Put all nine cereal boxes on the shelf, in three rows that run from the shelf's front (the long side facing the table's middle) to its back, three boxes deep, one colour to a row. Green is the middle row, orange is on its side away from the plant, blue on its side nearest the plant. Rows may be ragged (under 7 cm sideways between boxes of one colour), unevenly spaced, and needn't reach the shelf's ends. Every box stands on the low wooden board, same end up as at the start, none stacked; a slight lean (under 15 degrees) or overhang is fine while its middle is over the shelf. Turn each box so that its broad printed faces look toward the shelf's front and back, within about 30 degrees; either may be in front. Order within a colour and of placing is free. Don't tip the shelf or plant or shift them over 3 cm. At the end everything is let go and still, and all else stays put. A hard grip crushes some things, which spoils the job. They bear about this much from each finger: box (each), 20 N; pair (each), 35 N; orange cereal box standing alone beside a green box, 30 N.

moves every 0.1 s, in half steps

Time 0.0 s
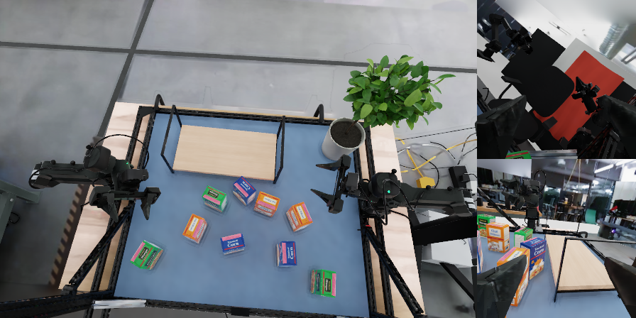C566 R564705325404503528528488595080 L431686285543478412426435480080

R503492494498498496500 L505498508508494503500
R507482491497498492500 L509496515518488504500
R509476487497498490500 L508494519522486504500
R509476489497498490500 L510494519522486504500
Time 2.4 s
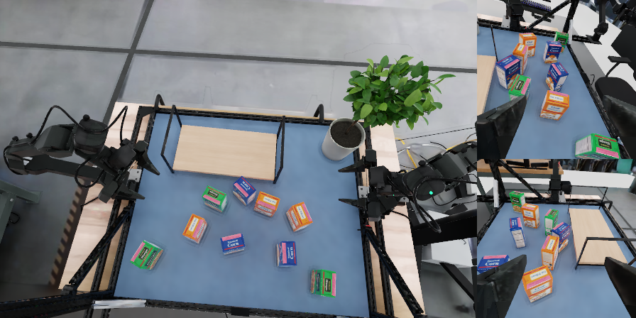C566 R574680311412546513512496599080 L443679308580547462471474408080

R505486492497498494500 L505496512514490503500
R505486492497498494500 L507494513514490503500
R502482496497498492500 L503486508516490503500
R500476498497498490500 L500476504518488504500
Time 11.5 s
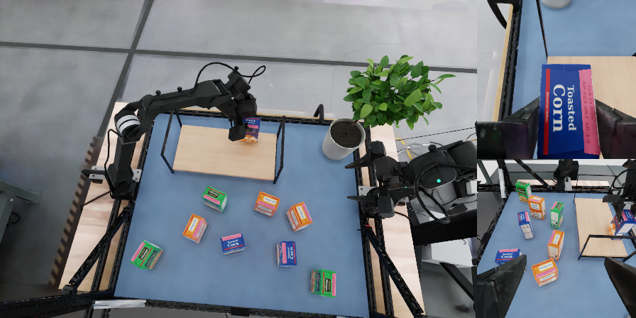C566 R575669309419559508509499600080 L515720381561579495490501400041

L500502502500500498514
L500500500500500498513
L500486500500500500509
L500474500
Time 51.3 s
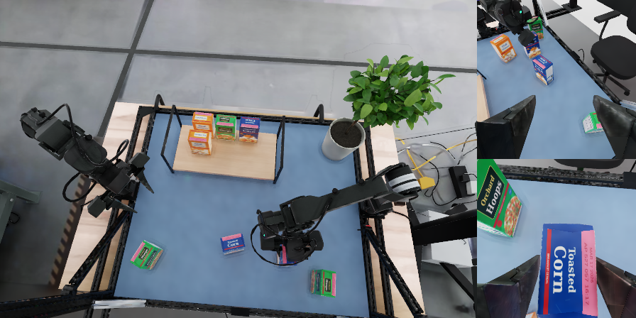C566 R545731267501586450400500499048 L442675295566561456444502417060

R500502500500500500487
R502500500500500500492
R500484500500500500494
R500470498
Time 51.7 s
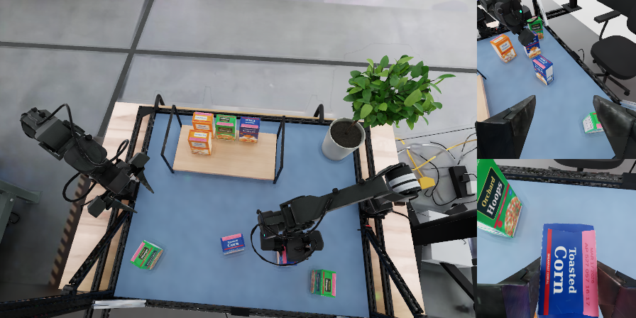C566 R545729267501586450400500499040 L442675295566561456444502417060

R500462500
R504462502
R500476500500500500507
R500492500
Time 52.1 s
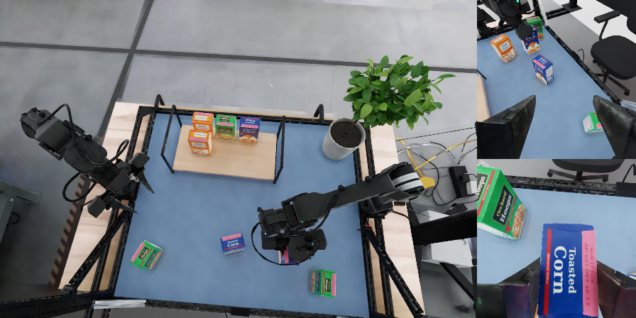C566 R545723267501586450400501499040 L442675295566561456444502417060

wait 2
R493498507500506500500
R472494526502518500500
R443490553504536498500
R418484583506554499500
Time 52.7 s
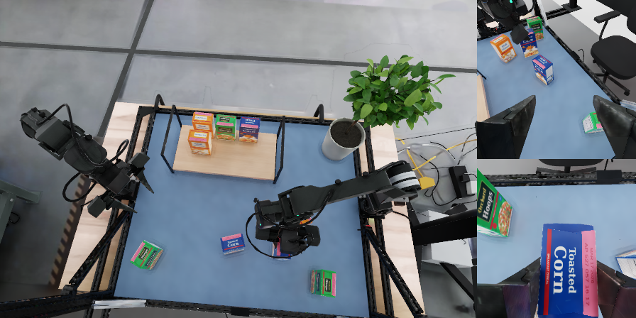C566 R539722272495587451401501511040 L442675295566561456444502417060

R406480614506570499500
R399474640506580499500
R403470666504590500500
R414470685502594500500
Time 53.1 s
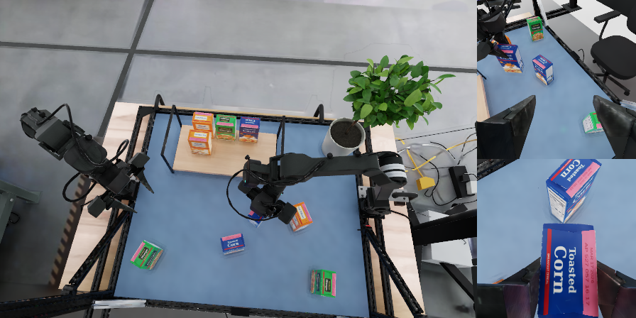C566 R518717303470589466426500567040 L442675295566561456444502417060

R431466697500596502500
R450464700498594502500
R471464696497590506500
R489468678497578506500
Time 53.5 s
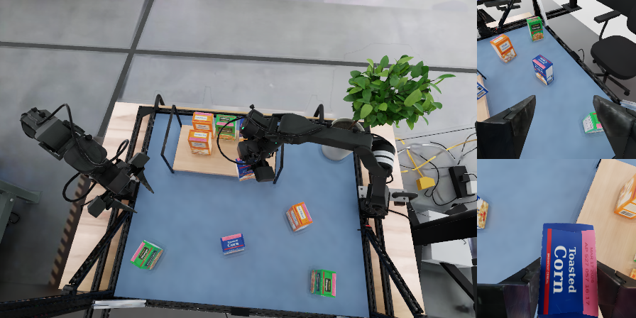C566 R510711342454588491480500598040 L442675295566561456444502417060

R499474650497566506500
R506480613497550506500
R506488567498530504500
R502494526500512502500
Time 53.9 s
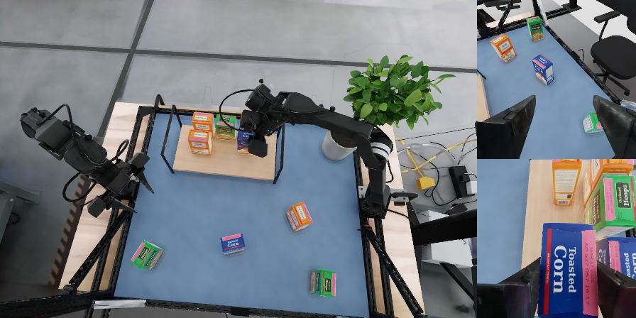C566 R510708362451587505510500600040 L442675295566561456444502417060

R500498504
hold
hold
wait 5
R500522500
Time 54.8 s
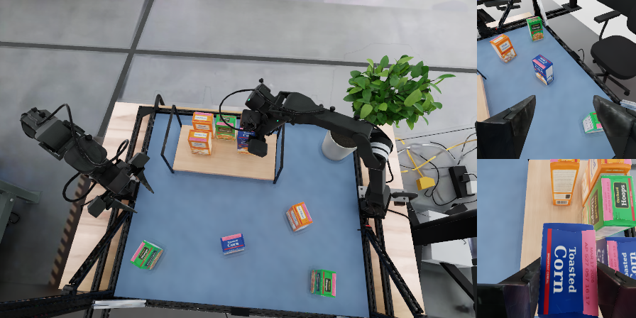C566 R510708362451587505510500599040 L442675295566561456444502417060

R500542500
R500550500
R500542498
R500530500
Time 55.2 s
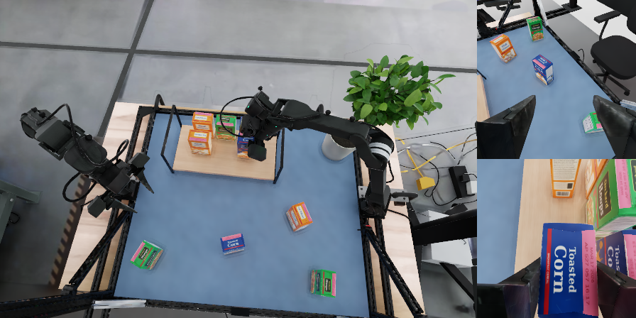C566 R511717362451587505510500599040 L442675295566561456444502417060

R500522498
R500514500
R502514500
R500508500
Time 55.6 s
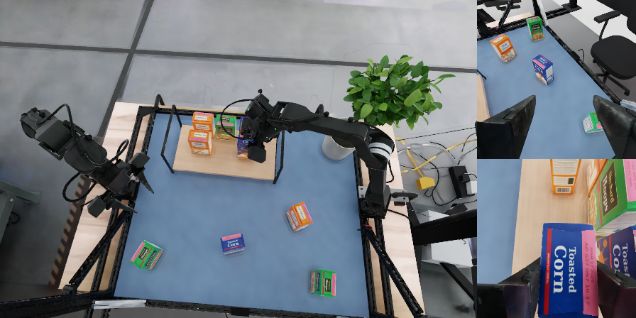C566 R511719362451587505510500599040 L442675295566561456444502417060

R500506500
R500504500498500500514
R500502500498500500514
R498478500500498500509
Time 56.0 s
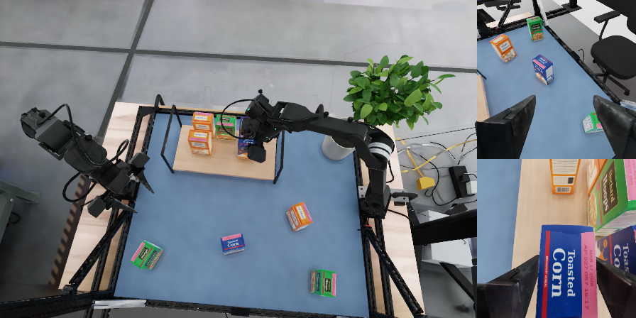C566 R511720362451587505510500599052 L442675295566561456444502417060

R500456500
R500424498500500500508
R500408498500500500508
R500398498500500502506
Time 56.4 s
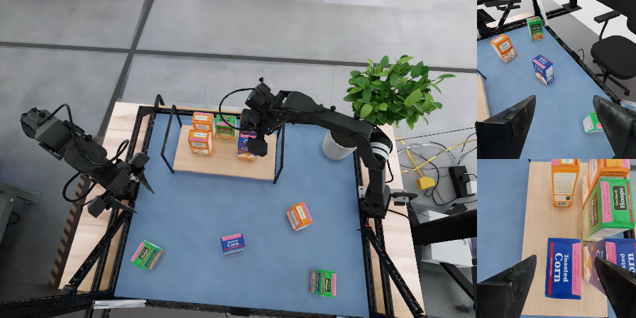C566 R510704362451587505510500600060 L442675295566561456444502417060

R500402500
R500442500
R502480500
hold
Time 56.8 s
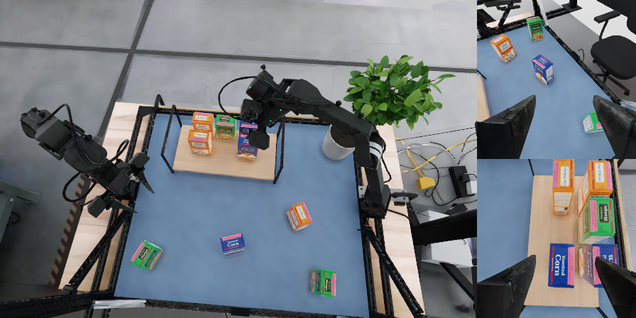C566 R510694362451587505510500600061 L442675295566561456444502417060

hold
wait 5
R500502498
R501506492498504498500
R501508484496506496500
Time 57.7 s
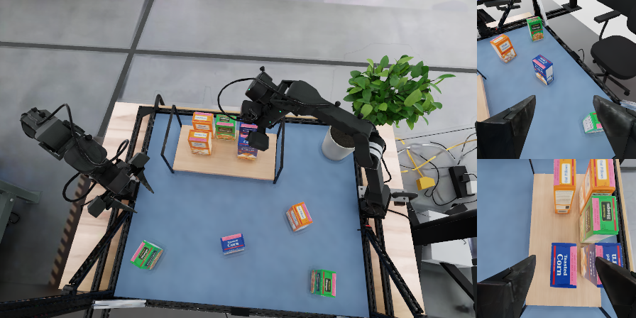C566 R510695361452587504511501599061 L442675295566561456444502417060

R502510476497508494500
R503516468495512492500
R506520458493516489500
R508522453493518487500
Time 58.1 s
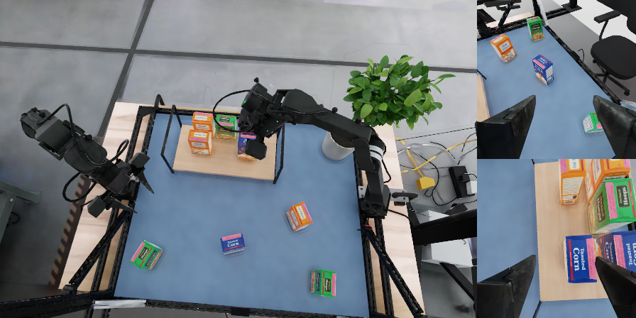C566 R511699354458591505520504598061 L442675295566561456444502417060

R512526449495520486500
R515528445497522486500
R519532441497526484500
R521530438499526484500
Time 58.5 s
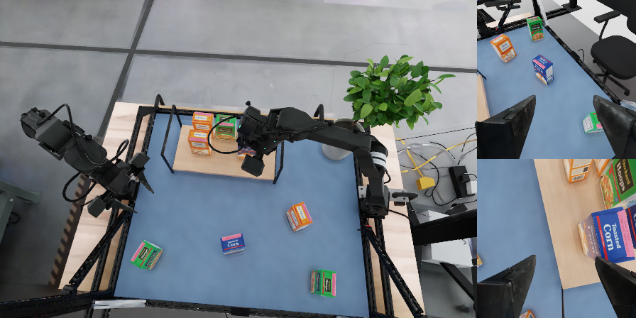C566 R514705342469595509536503593061 L442675295566561456444502417060

R526530436501528486500
R532532437503530486500
R536530437505530486500
R539530439509530489500
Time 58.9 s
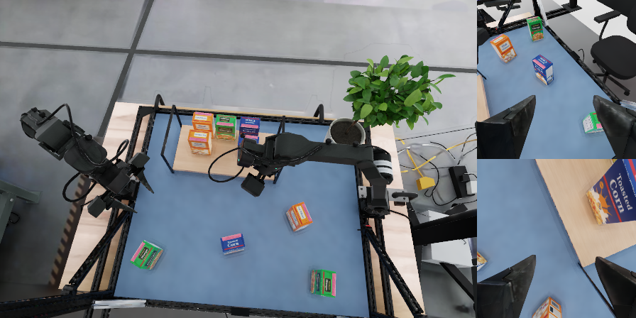C566 R520711329482597517554495584061 L442675295566561456444502417060

R543526442513530491500
R545524442515530493500
R547522448516530495500
R548518452520528500500
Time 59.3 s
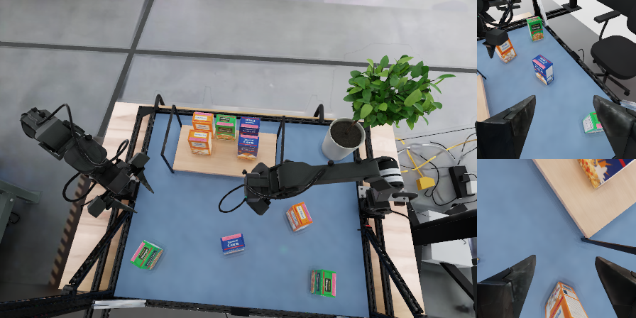C566 R530716318491595531569483570061 L442675295566561456444502417060

R550518456522526504500
R550516460522524506500
R547512466521524510500
R547508470523522514500
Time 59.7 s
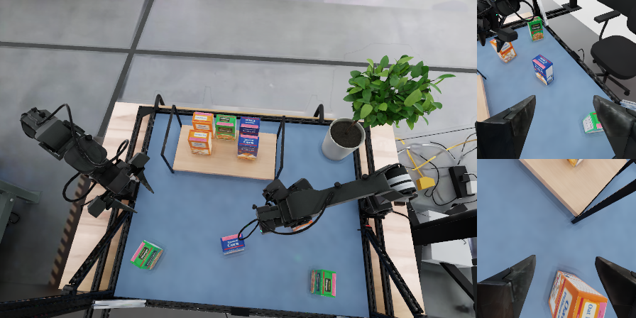C566 R539719310494588547581477554061 L442675295566561456444502417060

R546506474523518516500
R542504478521516516500
R540502481521514518500
R536500483518512520500
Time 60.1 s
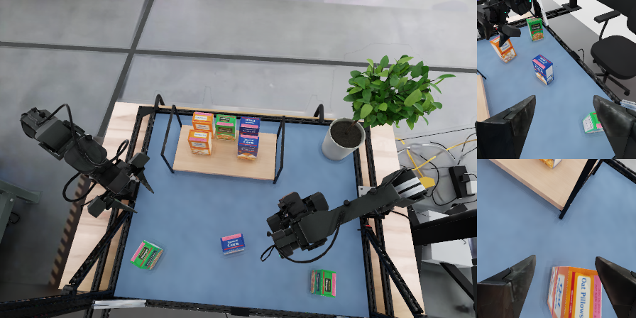C566 R548720306489579560589480542061 L442675295566561456444502417060

R533500487516510521500
R529498488516506521500
R527496488514504521500
R523496492512504519500
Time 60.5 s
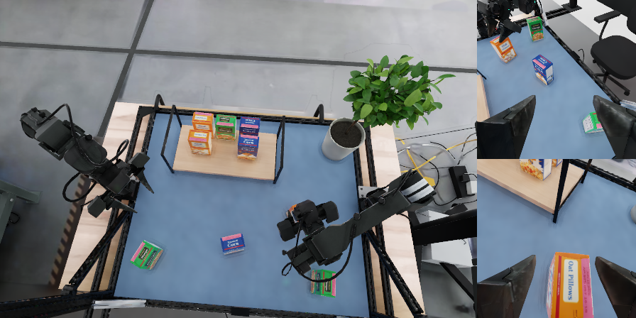C566 R553719303481570569593489536061 L442675295566561456444502417060

R519496494508502519500
R514498495507502517500
R510498495505500512500
R508496497503500508500
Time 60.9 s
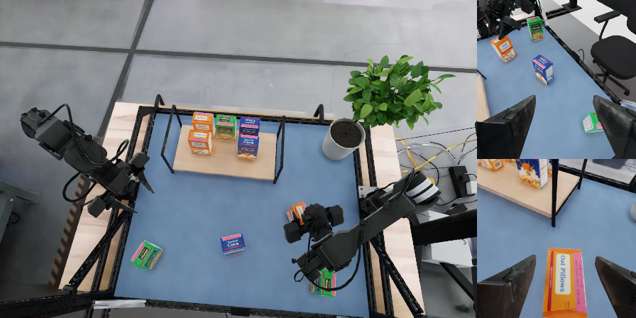C566 R556719302476564572594496535061 L442675295566561456444502417060

R504498498501500506500
hold
hold
hold
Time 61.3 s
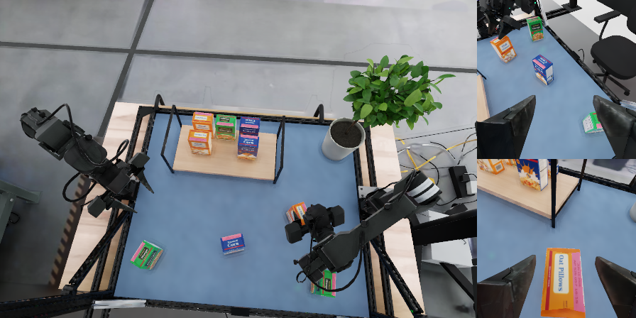C566 R556719302474564573594498535061 L442675295566561456444502417060

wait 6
R498512498
R498524498502502500500
R500536500
R500544500
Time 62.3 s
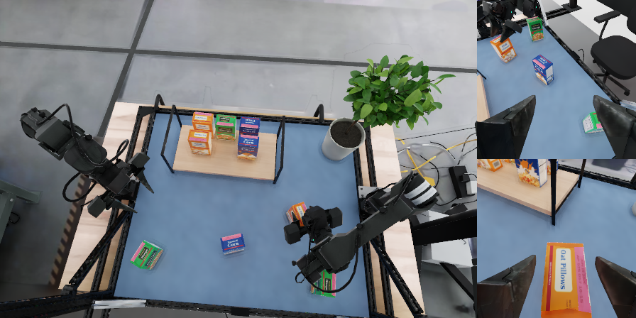C566 R556724302475563574594498534061 L442675295566561456444502417060

R500540500
R500534500
R500522502500500498494
R500518500500500498494
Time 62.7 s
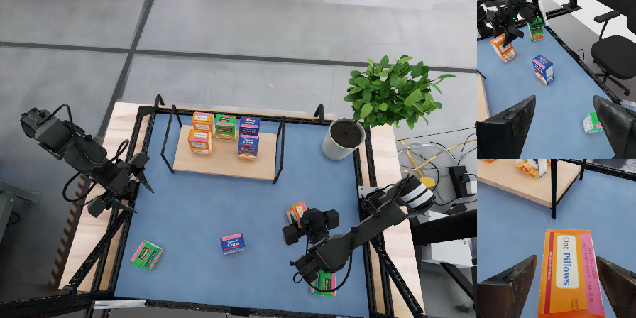C566 R556729302475563573594498534057 L442675295566561456444502417060

R500510500500500498487
R502506500500500498487
R502502500500500500487
R502500500500500500491
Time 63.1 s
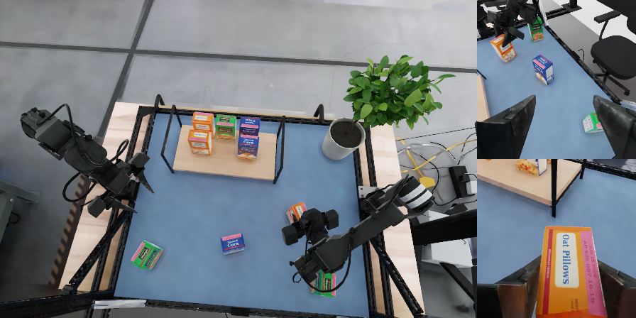C566 R556730302475563573594498534042 L442675295566561456444502417060

R500486500500500500493
R500472500500500500495
R500462500
R500462500
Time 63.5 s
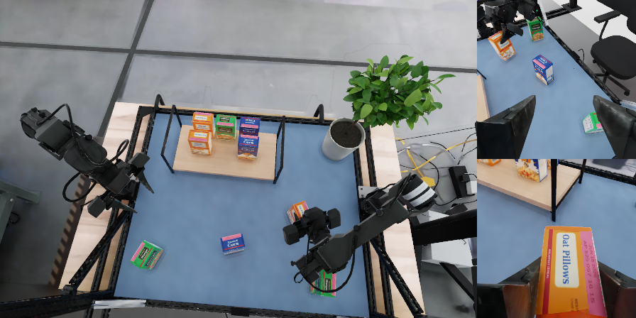C566 R556725302475563573594498534040 L442675295566561456444502417060

R500478500
R500492500500500500507
hold
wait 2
R496498498
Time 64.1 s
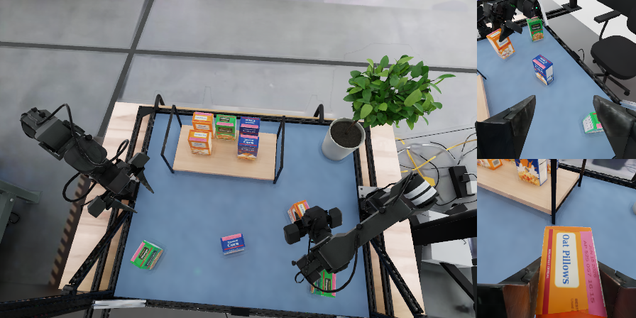C566 R556723302475563573594498534040 L442675295566561456444502417060

R486498495494500495500
R471498491489498491500
R457498488485496487500
R441492487481492486500
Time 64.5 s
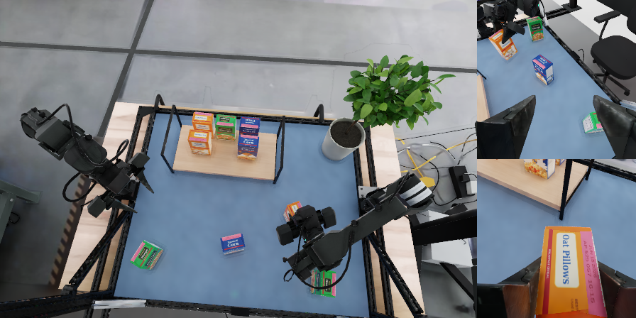C566 R550722300478570568593495536040 L442675295566561456444502417060

R431488488477490484500
R420484491475486486500
R410478494473482490500
R406470500474478494500
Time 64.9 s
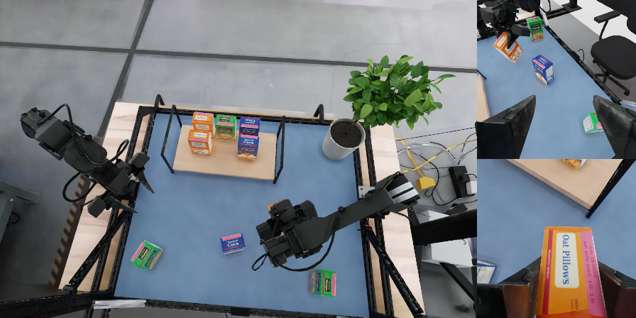C566 R536720299479582554589493544040 L442675295566561456444502417060

R405464508476474498500
R409462512480472502500
R414462517484474505500
R426462522487476507500
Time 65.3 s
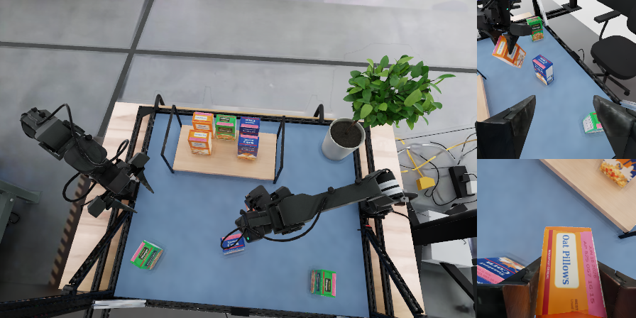C566 R516712302470589535579502562040 L442675295566561456444502417060

R440466521491480507500
R454474516494484505500
R473484510498488504500
R490492505
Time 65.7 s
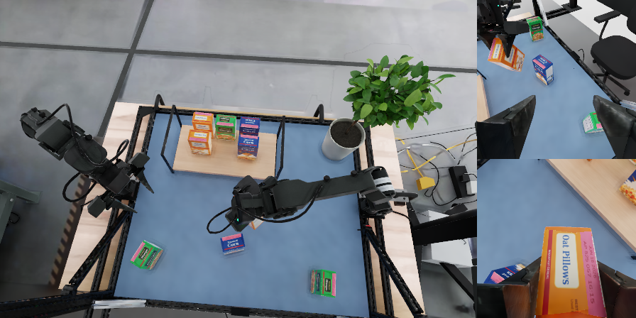C566 R508708305463589528572508569040 L442675295566561456444502417060

hold
hold
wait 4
R494502501
R481506508498494502500
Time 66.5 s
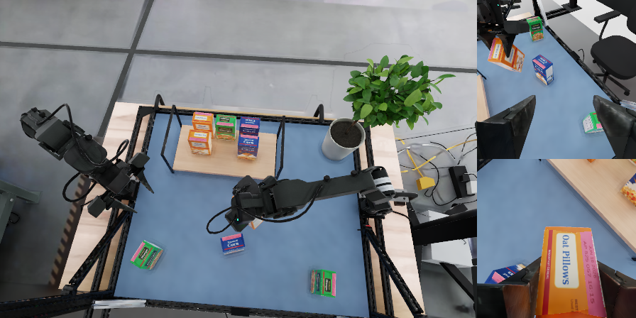C566 R507708305463589528571508570040 L442675295566561456444502417060

R460508517498486504500
R441512527497480506500
R428516538499476508500
R415514549501470514500
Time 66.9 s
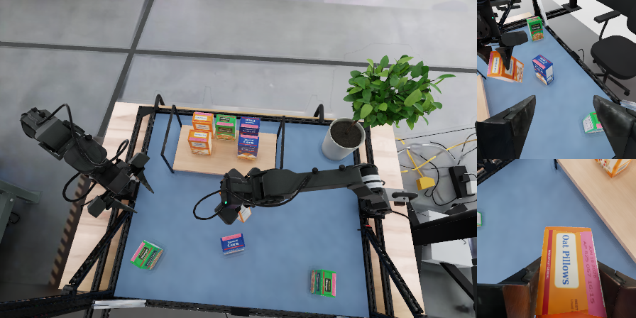C566 R497710310457588521563512577040 L442675295566561456444502417060

R410512560505466516500
R410510570508464519500
R413506579514464521500
R416506585516464523500
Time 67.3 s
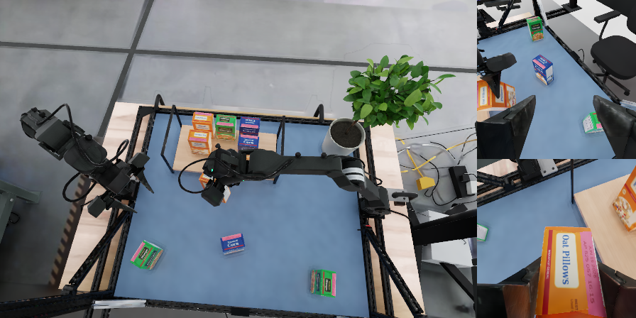C566 R478713326440579512537514592040 L442675295566561456444502417060

R426502588520466526500
R438500587522470524500
R451498578522474522500
R462500569521478518500
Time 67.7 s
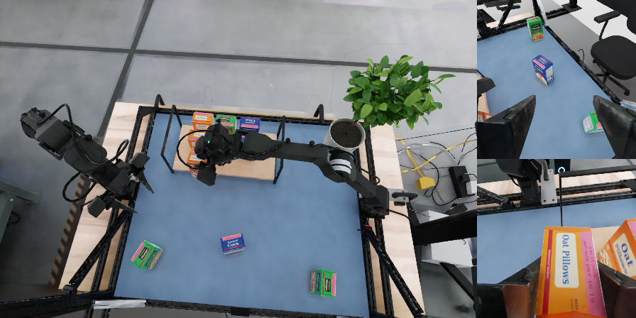C566 R466713343426567508516506599040 L442675295566561456444502417060

R473498552517484514500
R485498531509490509500
R495500510504496502500
R498502504
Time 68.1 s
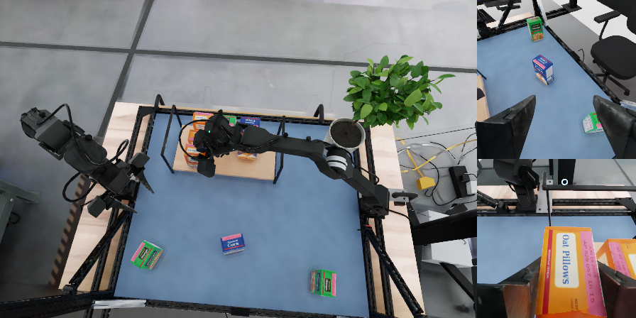C566 R464713349422562507510501600040 L442675295566561456444502417060

hold
hold
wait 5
R500512500
R500520500
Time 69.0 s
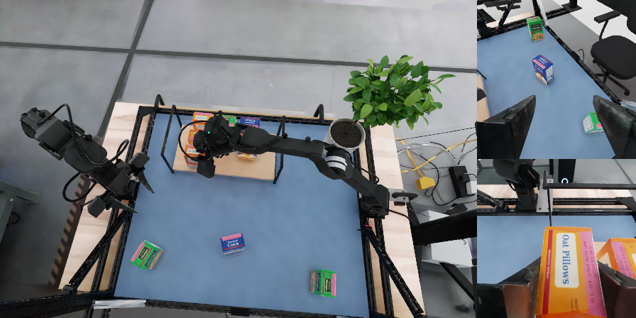C566 R464714348422563507510501600040 L442675295566561456444502417060

R500526502
R500520500
R500514502
R502514502
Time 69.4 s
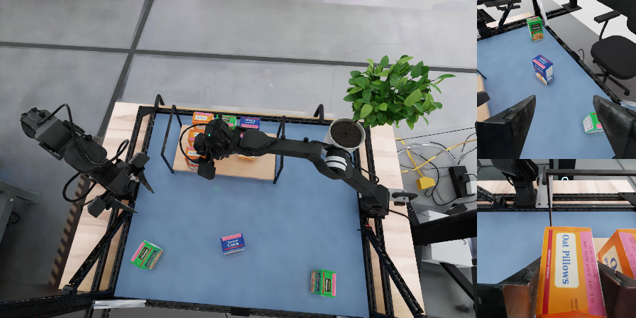C566 R464718348423563507510501600040 L442675295566561456444502417060

R500506500
R500506500
R500500502500500502514
R500500500500500500514
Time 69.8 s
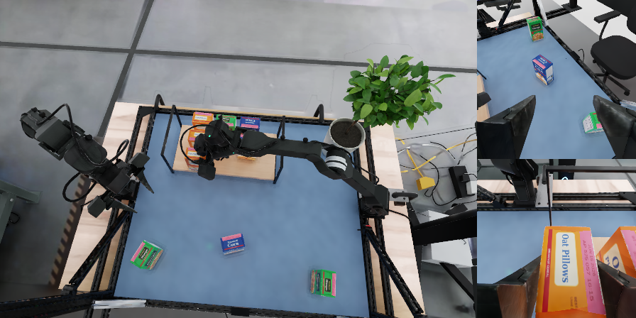C566 R463719348422563507510501600043 L442675295566561456444502417060

R502482500502500502509
R500464500
R500444500505500516508
R500424502506500529508
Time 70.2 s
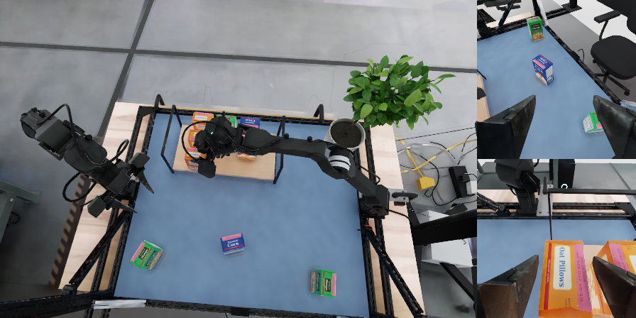C566 R463711348418557508510499600057 L442675295566561456444502417060

R502454502504500520506
R502486500501500506500
hold
R500504500
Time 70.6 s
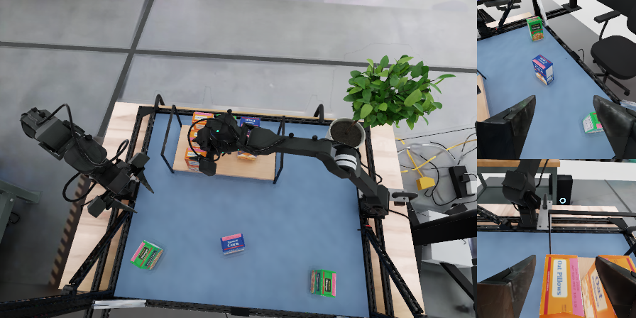C566 R463706349414551509510498600061 L442675295566561456444502417060

hold
hold
R500504500
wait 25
R503502488500498498500
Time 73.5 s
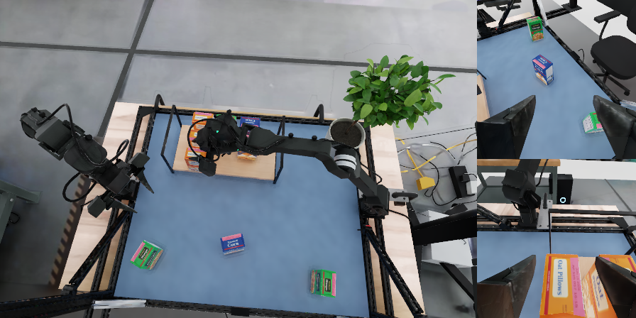C566 R463706348415551509509498600061 L442675295566561456444502417060

R510500453502490496500
R521498401503478492500
R537500353505464488500
R558502316507454485500
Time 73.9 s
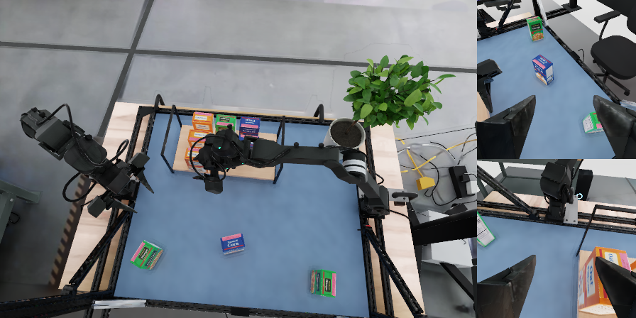C566 R468706327417556495492496600061 L442675295566561456444502417060

R584506295508446483500
R615506283510440483500
R647510282510434483500
R676518295512432483500
